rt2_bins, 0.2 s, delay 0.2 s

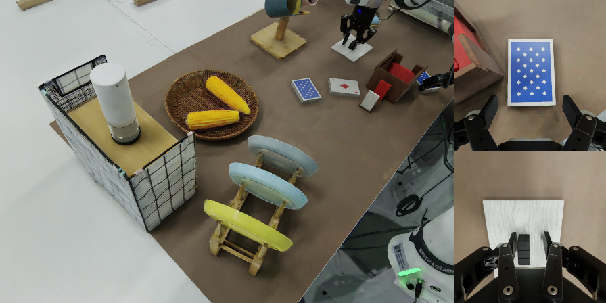R 573 -132 21, 0 -1 -100, 100 -7 0, 40. L 252 -143 22, 36 -27 -89, -54 -84 3, 88. Camera 246 960 732, 35 -45 -82, -72 -69 7

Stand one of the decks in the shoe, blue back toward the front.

0 128 128 128 128 128 128 139 128 129 128 128 127 128 116
